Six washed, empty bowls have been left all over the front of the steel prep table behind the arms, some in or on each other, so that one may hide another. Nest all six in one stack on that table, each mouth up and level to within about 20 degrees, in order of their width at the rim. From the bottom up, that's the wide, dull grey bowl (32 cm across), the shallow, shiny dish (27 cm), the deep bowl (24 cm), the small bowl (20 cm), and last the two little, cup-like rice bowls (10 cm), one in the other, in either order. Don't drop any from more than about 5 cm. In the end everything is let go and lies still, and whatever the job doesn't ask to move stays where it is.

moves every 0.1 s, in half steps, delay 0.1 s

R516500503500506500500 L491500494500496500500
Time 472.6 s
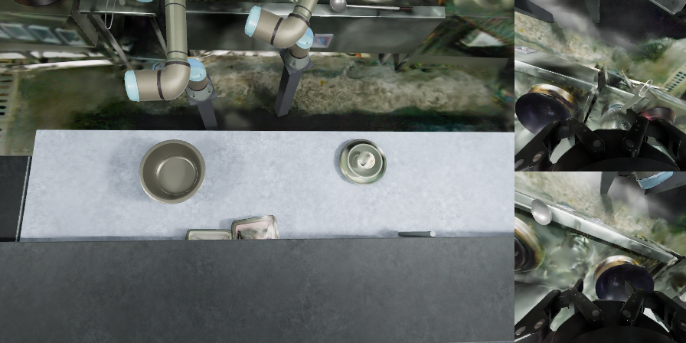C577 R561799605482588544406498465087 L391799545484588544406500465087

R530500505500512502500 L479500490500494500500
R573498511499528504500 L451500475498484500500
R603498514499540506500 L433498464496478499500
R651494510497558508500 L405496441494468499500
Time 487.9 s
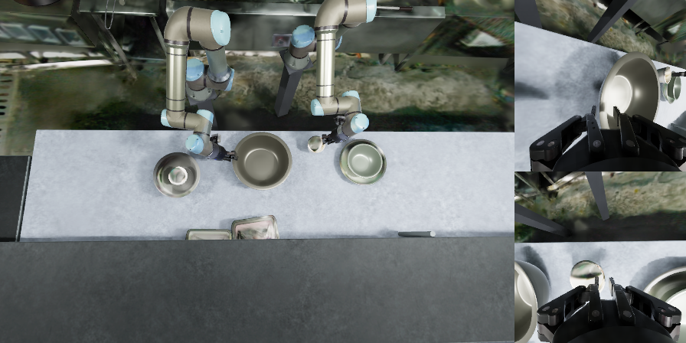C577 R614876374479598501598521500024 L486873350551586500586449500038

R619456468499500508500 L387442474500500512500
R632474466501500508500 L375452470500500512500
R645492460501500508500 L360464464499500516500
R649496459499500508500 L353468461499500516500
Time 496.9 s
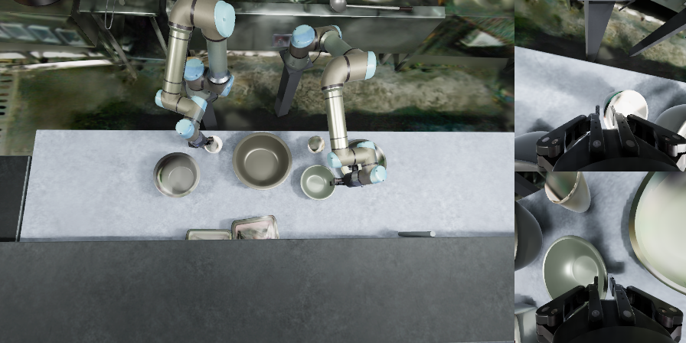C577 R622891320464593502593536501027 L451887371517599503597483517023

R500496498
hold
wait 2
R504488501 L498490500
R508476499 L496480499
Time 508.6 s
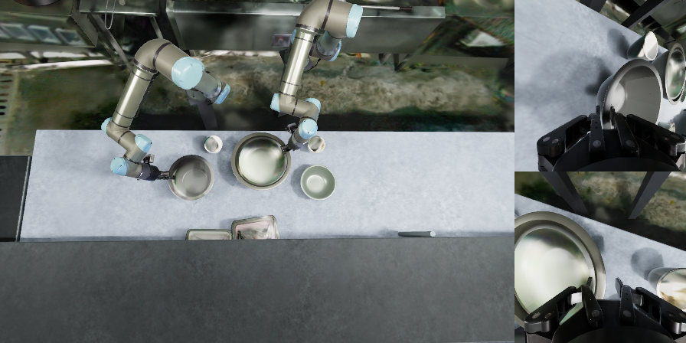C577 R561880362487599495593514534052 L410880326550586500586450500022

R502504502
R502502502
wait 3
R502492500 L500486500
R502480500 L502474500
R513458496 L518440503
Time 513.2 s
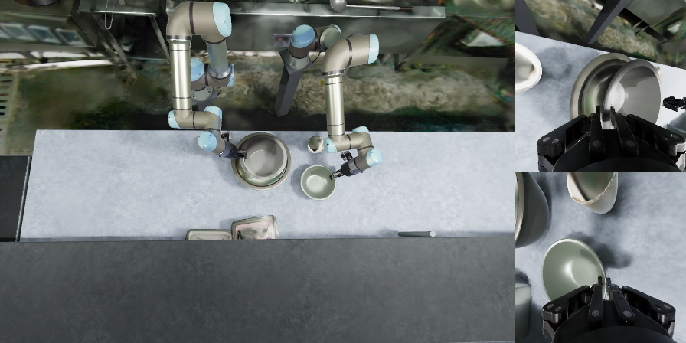C577 R621892329465593487587537532011 L502866350549587500587451500021

R500498500500500500489 L500500500500500500517
L500500500500500502510
hold
hold
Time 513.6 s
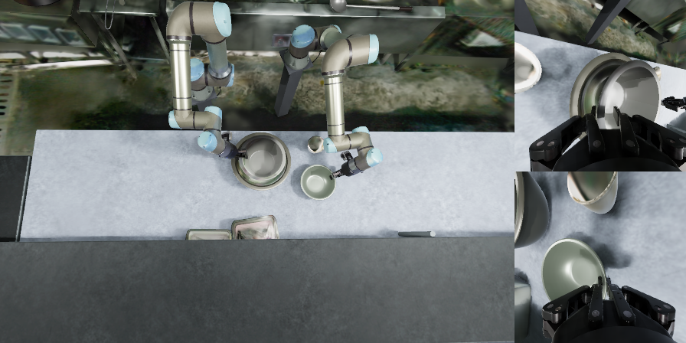C577 R621892329465593487587537532011 L502866350549587500587451500038

hold
hold
R500484498 L494490499
R500470498 L490482500
R489434502 L480460501
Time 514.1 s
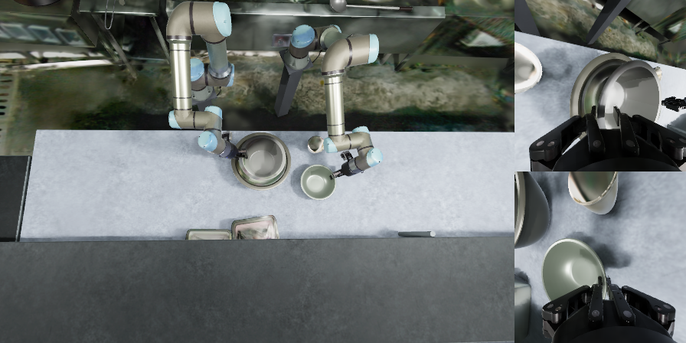C577 R621889329465593487587537532011 L501865350548588500588452500038

R478408508 L473446502
R457382515 L455444502500496502500
R446374519 L442452506499494504500
R431368525 L418472518500484510500
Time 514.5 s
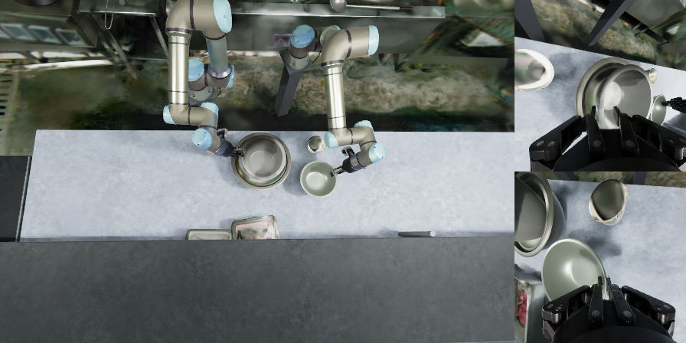C577 R616873330465593487587537532011 L495857350548588501588452501038

R426366528 L402484528500476514500
R413370532 L386508535499466518500
R409374533 L384522537497462520500
R392392538 L381540543494460523494
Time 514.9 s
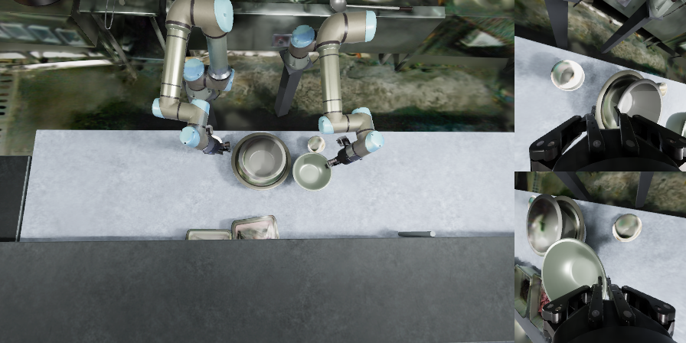C577 R602849336465593487587537532011 L477855355539592507590460516038

R381408544 L378550546492458523494
R364450550 L391560542492462521492
R359482553 L406566539493466517500
R353516554 L438568530496478513500
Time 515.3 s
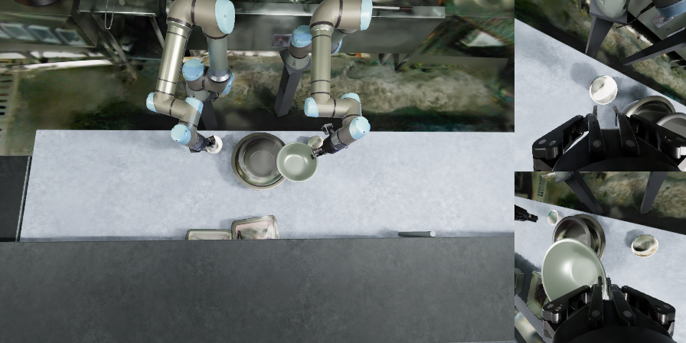C577 R577835345465593487587537532011 L455866363522597511587475542030

R353524554 L457564523497484508500
R368532548 L485550514497492504500
R383532543 L496540510
R420526531 L503520505
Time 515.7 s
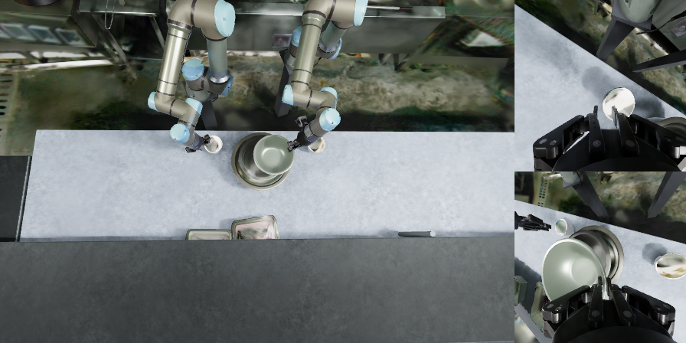C577 R552840354465593487587537532011 L450875366518598510585479549030

R446518521 L502510502
R478508508
R489504502
hold
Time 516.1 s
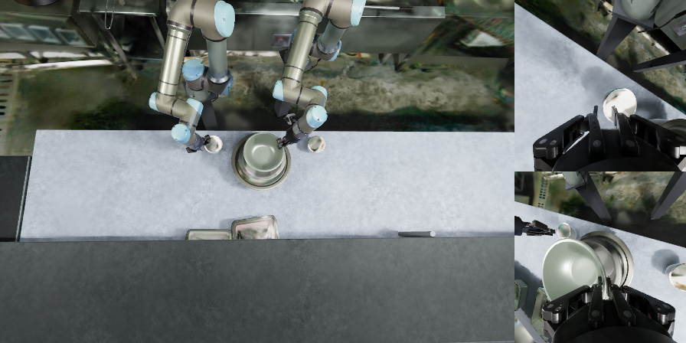C577 R545842356465593487587537532011 L450876366518598510584479549030

hold
R500512500503500496490 L504512503
R500522500503500492490 L508524503
R500550500507500483490 L511540504
R500568500510500477490 L511548506
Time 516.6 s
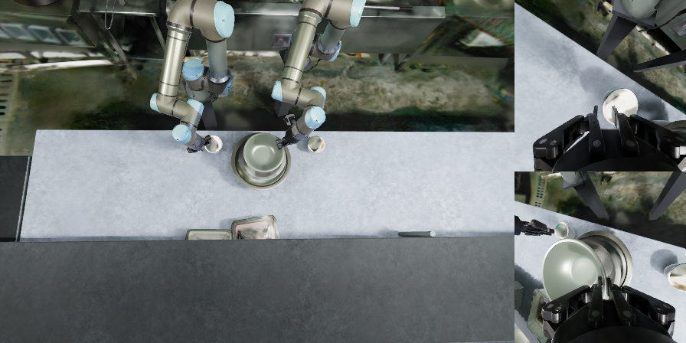C577 R545844356468594489588534533011 L451879367518598510585479549030

R500572500510500479490 L511544506
R500558500507500485490 L508536503
R500542500504500490490 L506520501500500500470
R500536502503500492490 L502510500500500500470
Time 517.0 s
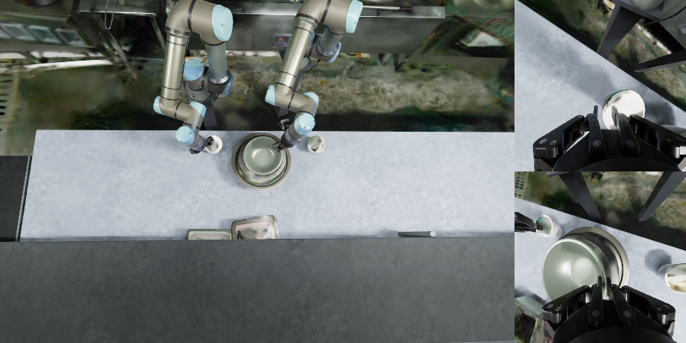C577 R545856356480598493592521534011 L452887368518598510585479549030

R500520500 L502502500500500500470
R500512500 L500500500500500500486
R500504500502500500514 L500500500500500500493
R498504500502500500513 L500500500500500500493
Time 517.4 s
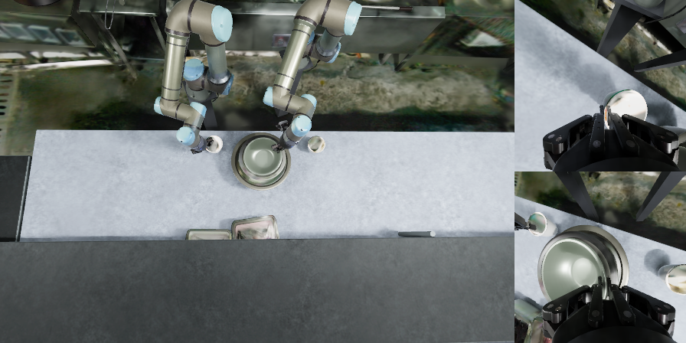C577 R545858357482598494592519534011 L453887368518598510585479549007

R500490500500500500516 L500500500500500500493
R506476501500500500506
R521456508501500496515
R534448512501500494512
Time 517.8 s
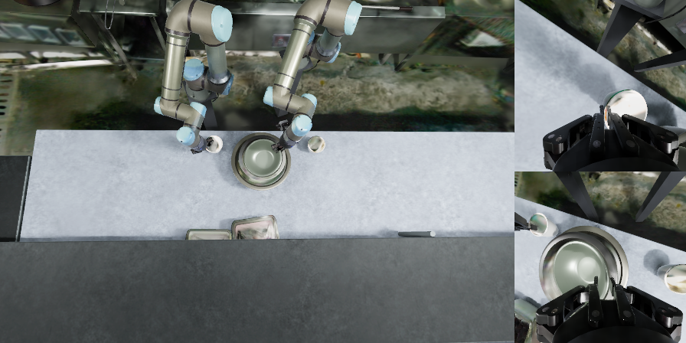C577 R546856357482598495592519534027 L453887368518598510585479549007

R536462512502500490519
R531478511501500492507
R517494507501500494506
R508496503
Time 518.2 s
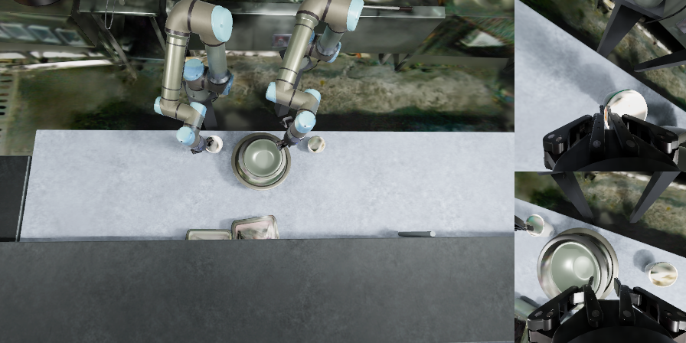C577 R552850359487599496593514534046 L453887368518598510585479549007

hold
hold
hold
R500514502
R500528502
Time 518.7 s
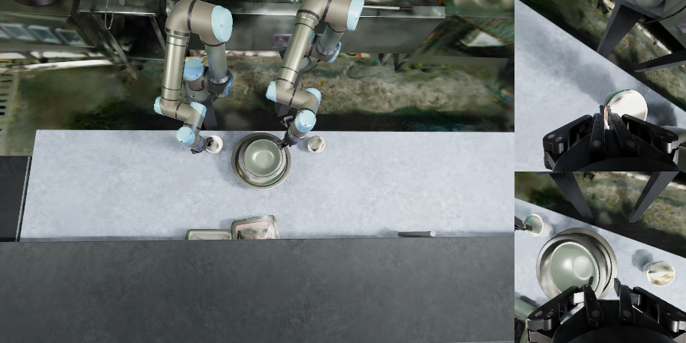C577 R552850359487599495593514534046 L453887368518598510585479549007

R498550500
R498560500
R498554500
R498542502
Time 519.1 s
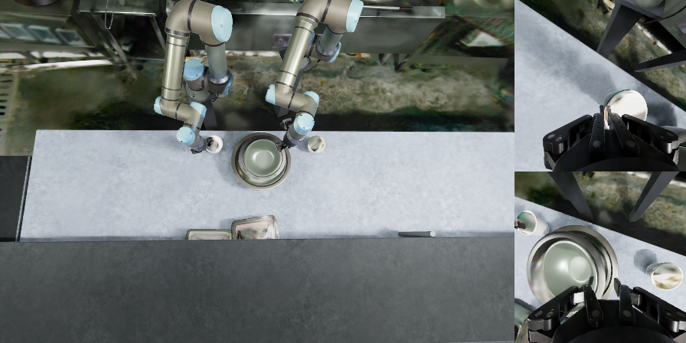C577 R552858359487599495593514534046 L453887368518598510585479549007

R498530500
R498528502
R500518500
R500510502
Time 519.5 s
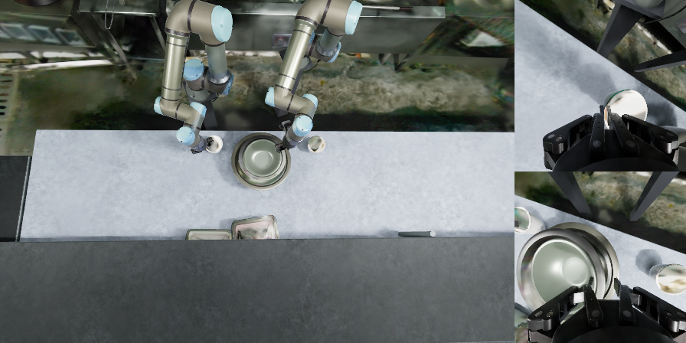C577 R552863359487599495593514534046 L453887368518598510585479549007

hold
hold
hold
R502490500 L500486500
R504480501 L500472500
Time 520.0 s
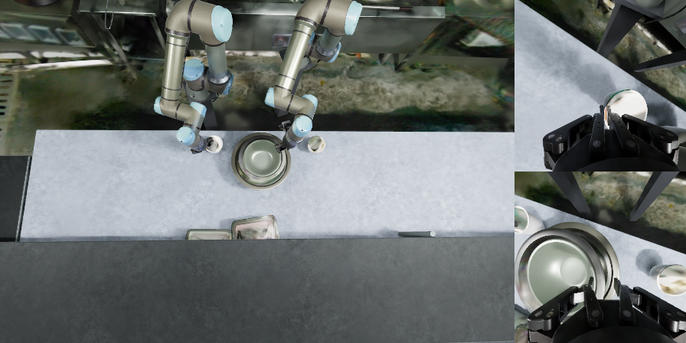C577 R552864359487599495593514534046 L453887368518598511585479549007

R515458505 L511436494
R527442507 L520412491
R556452518498500502500 L540384482
R579472524497500504500 L552378479
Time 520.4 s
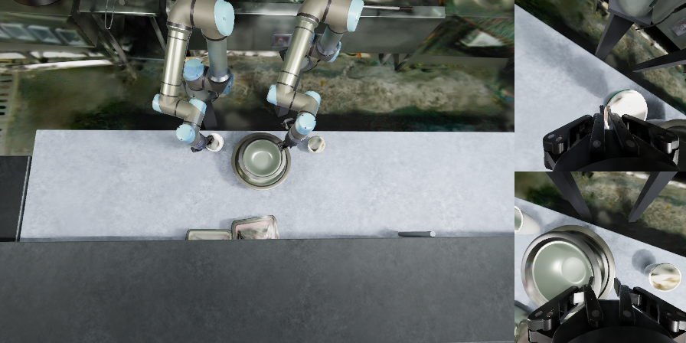C577 R555857360487599496593513534046 L455876367518598511585479549007

R608496535499500504494 L570370473
R620504537499502504494 L576370472
R629518540499502504491 L591376467
R629528540497500506500 L602386463
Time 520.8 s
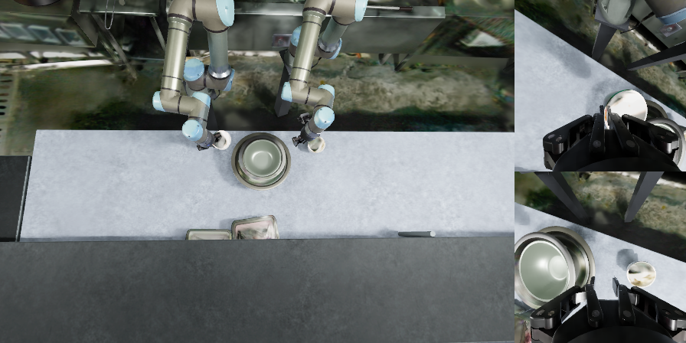C577 R574856366485599495593516534040 L467852362518598511585479549007

R631536541497500506494 L617424455
R631538543 L626452453
R621544539499500504495 L639484449
R610550535 L645492448
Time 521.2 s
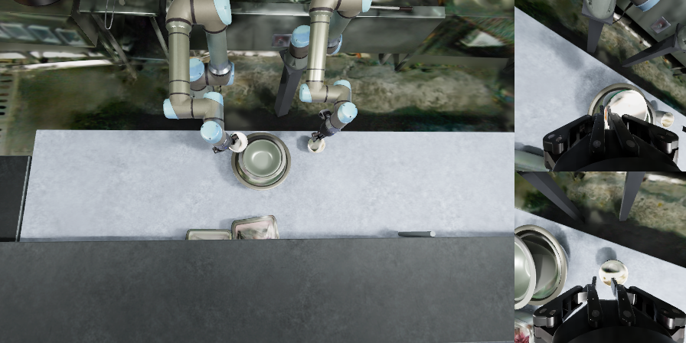C577 R598863374482598494592519533034 L489839354518598511585479549007

R579560524 L632500452
R554564517498500502500 L617500457
R521554506 L580500469
R506540503 L556500479
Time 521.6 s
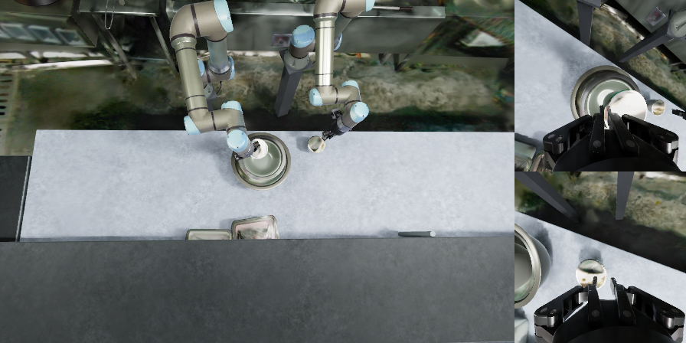C577 R612873378481598493592520534031 L511839346518598511585479549007

R496518497 L522498492
R498508500 L511498496
hold
hold
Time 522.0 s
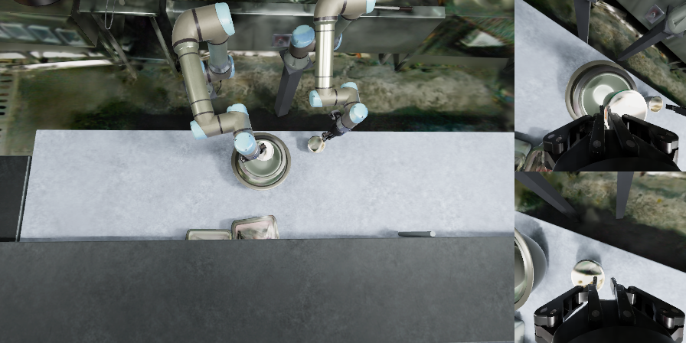C577 R612877378481598493592521534031 L516839345518598511585479549007

R496514497 L502510498
R494526497 L502520498
R493544495 L502550500
R490550496 L504570503
R490548496 L503586505500500502493
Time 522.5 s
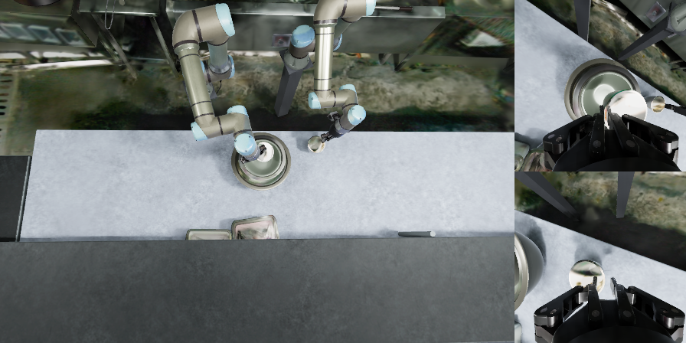C577 R611882377481598493592521534031 L517844344518598510585479549007

R492538499 L505588505
R496522499500500500469 L501576504
R498512500500500500469 L502562502
R498502500500500500470 L500542500
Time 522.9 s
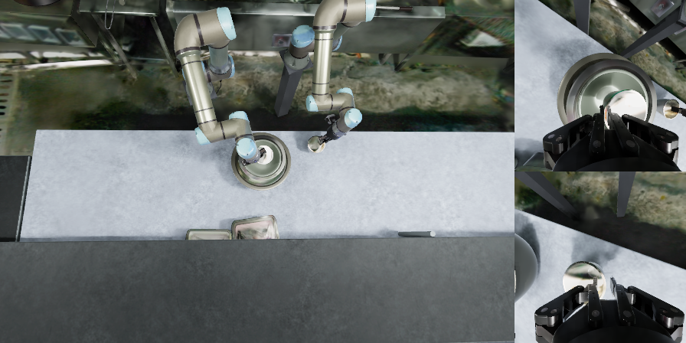C577 R610888377481598493592521534021 L517859345517598510585480549007

R500502500502500500488 L500534500
R500502500502500500493 L500518502
R500502500500500500493 L500510502
R500502502500500500493 L502504502500500502517
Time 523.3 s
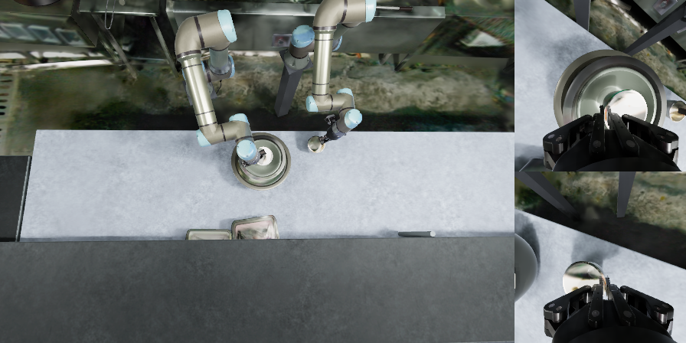C577 R610888377480598493592521534007 L517864345517598510585480549007

L502502502500500502517
L502502502500500502517
L500500500500500500507
hold
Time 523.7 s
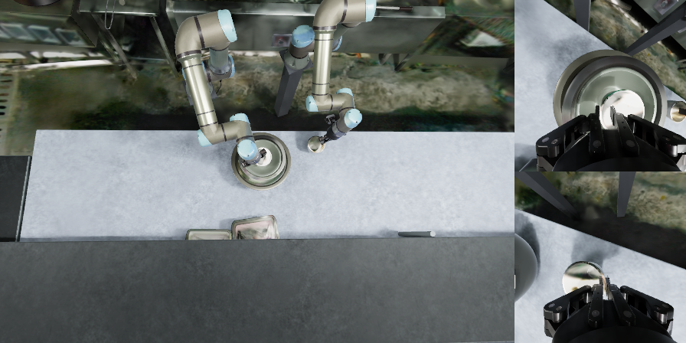C577 R610888377481598493592521534007 L518864345516598510585481549024

hold
hold
R500488502 L498490500
R500474502 L496480499
R489440496 L491458494
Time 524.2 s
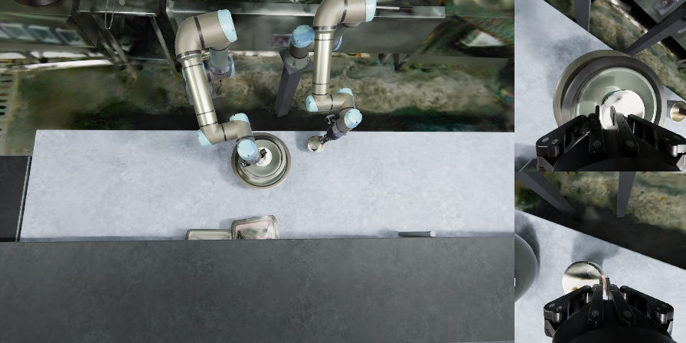C577 R610887377480598493592521534007 L517863345516598510585481549024

R479412490 L487440492
R458388483 L472428483
R448382481 L459426477500500498500
R431376476 L434436460503500496513
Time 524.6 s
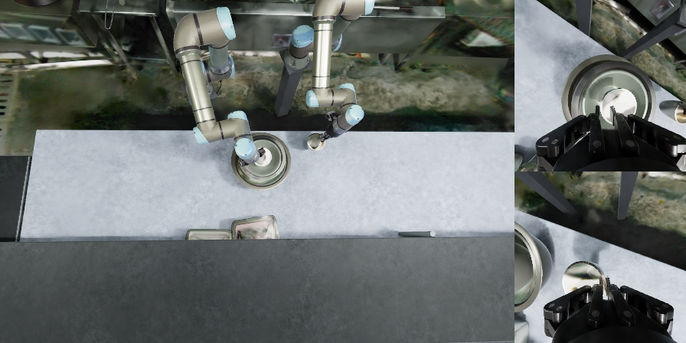C577 R605872376480598494592521534007 L514853343517598510585481549024

R425374475 L419444452503500494513
R412376469 L402458443503500494523
R404382467 L396466442503500492512
R389402463 L391472439503500492521
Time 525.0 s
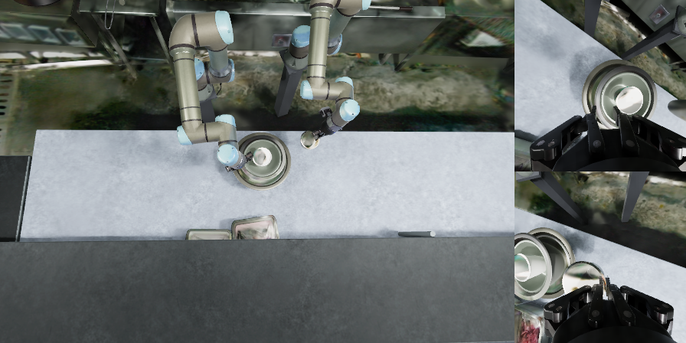C577 R591850371481598494592520534007 L499844334520597512584477549042

R379418461 L389474436503500492512
R365454457 L388476434505500493522
R359480456 L386476434505500493514
R356498453 L391476439505500493521
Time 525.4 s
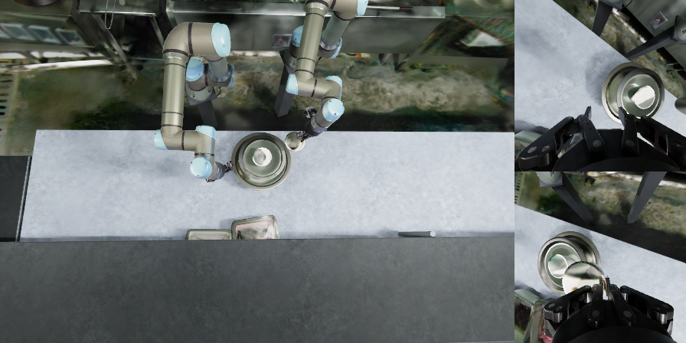C577 R565838363481598494592520534007 L476838321525596515583471548069

R356496451 L398478442503500492511
R373496458 L415482451503500494515
R388498465 L428486457503500494506
R425498475 L452490473503500496508
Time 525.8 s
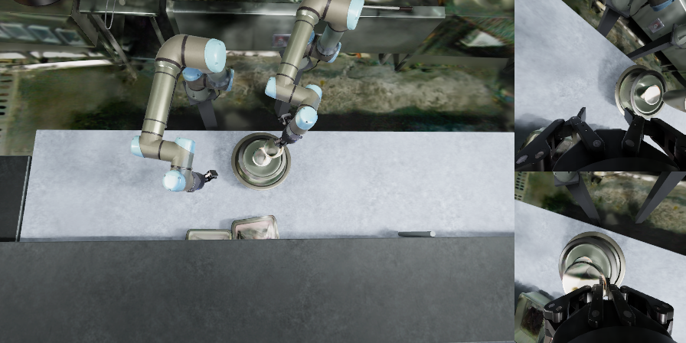C577 R543838356481598493592520534007 L461835313528594517582467548082

R448498483 L467492480
R479498492 L487496492
R490498496 L495498495
L498502502
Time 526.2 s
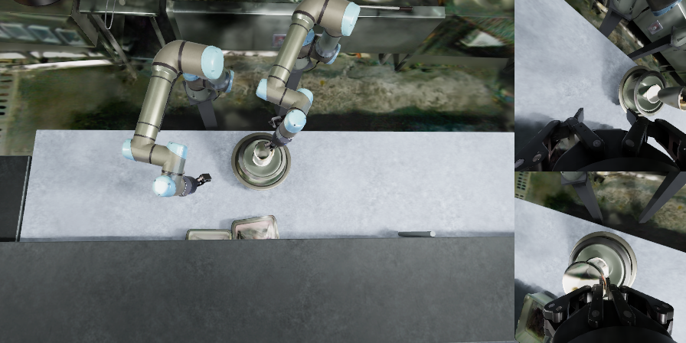C577 R535838353481598493592521534007 L456834309530594518581466547087

L498502502
L500500502
L500498500
hold
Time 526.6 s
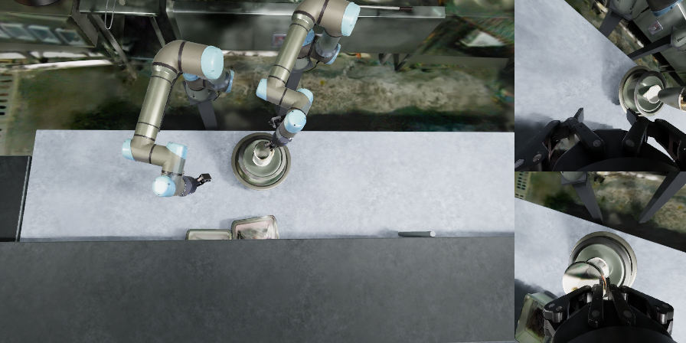C577 R535838353481598493592521534007 L455834309530594518581466547087

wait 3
R498510500
R496522499
R494550499
R492572499
R492574499500500498493
R494562499
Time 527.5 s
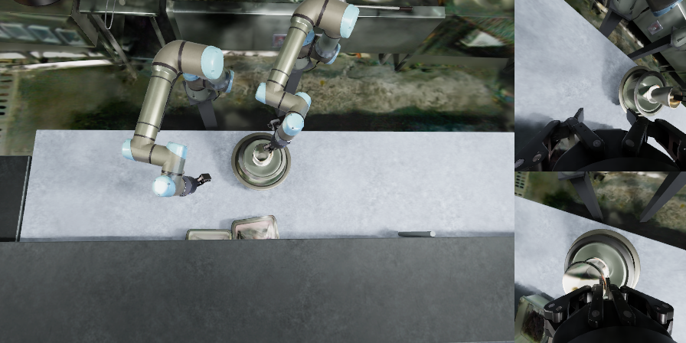C577 R534848352481598493592520534007 L455834309530594518581466547087

R496544501
R498536502
R498520502
R498510500
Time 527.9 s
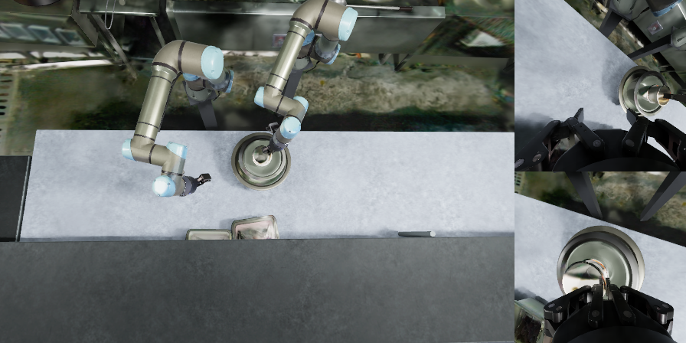C577 R534854352481598493592520534007 L455834309530594518581466547087

R498502502500500500517
R496502499500500500517
R496500499500500500517
R498500500500502500506
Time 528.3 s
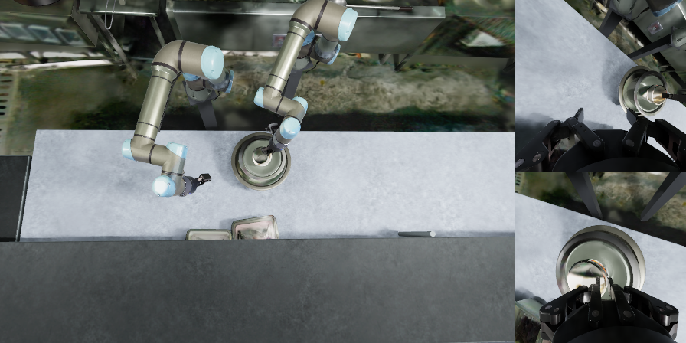C577 R533855352481598493592520534024 L455834309530594518581466547087

hold
hold
hold
hold
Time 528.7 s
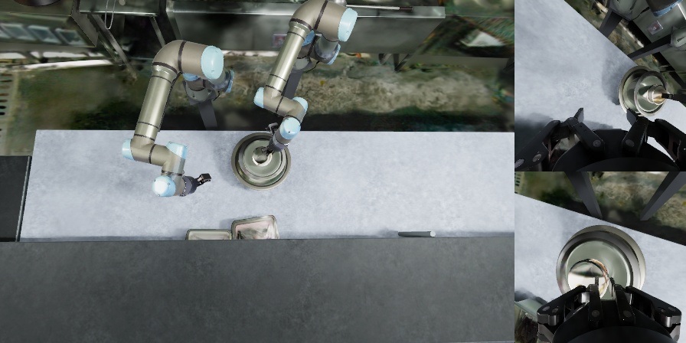C577 R533855352481598493592520533024 L455834309530594518581466547087

R502488502
R504476503
R515442505
R524418504
R557408500498500500516
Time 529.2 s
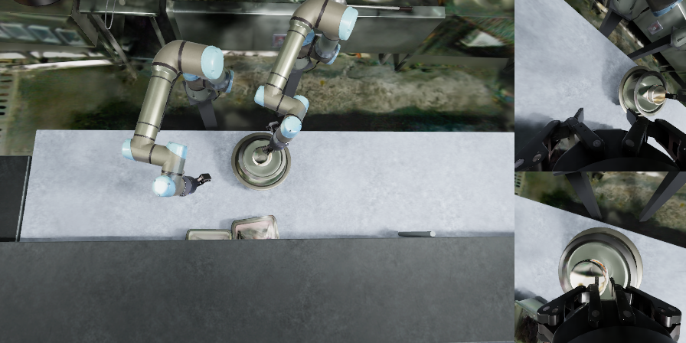C577 R534849353482598494592519533024 L455834309530594518581466547087

R580414493498500500516
R605432490500500500531
R608442488500500500518
R610456488500500500532
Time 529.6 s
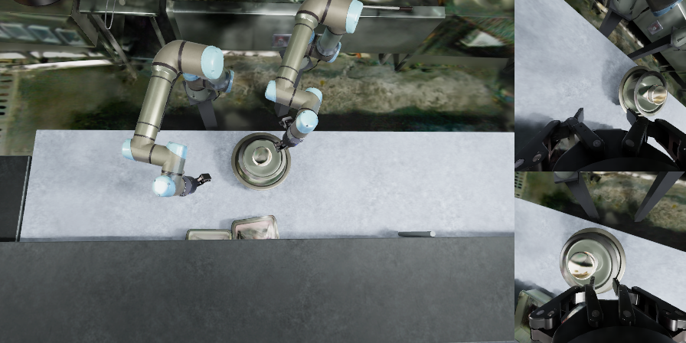C577 R552835351482598494592519534055 L455834309530594518581466547087

R606460488500500502518
R593468488500500502526
R581474490500500500513
R554484493500500500514
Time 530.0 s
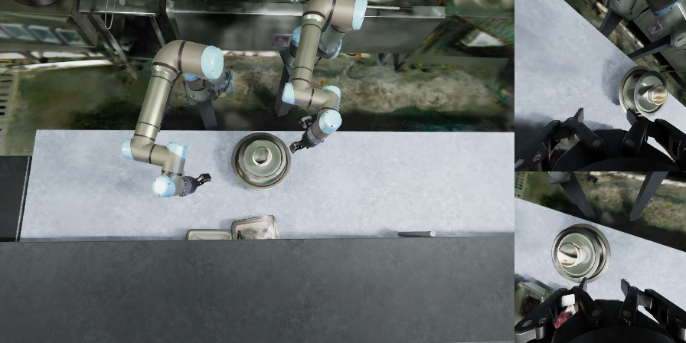C577 R567829350481598494592520534078 L455834309530594518581466547087

R538488494
R517496497
R508498499
hold
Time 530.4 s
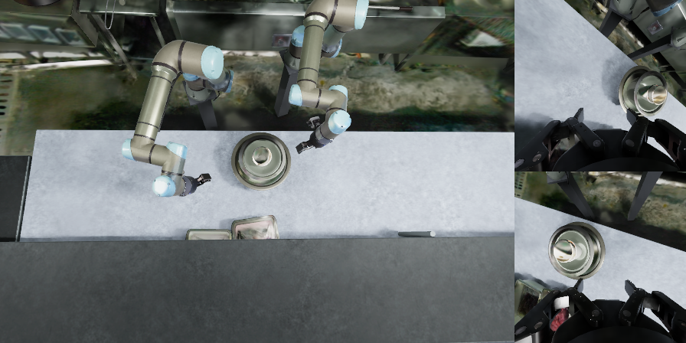C577 R573827349481598494592520534087 L455834309530594518581466547087

hold
hold
hold
hold
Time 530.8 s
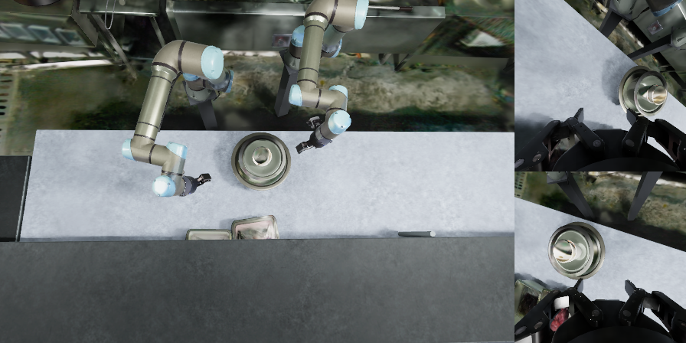C577 R573827349481598494592520534087 L455834309530594518581466547087

hold
hold
hold
hold
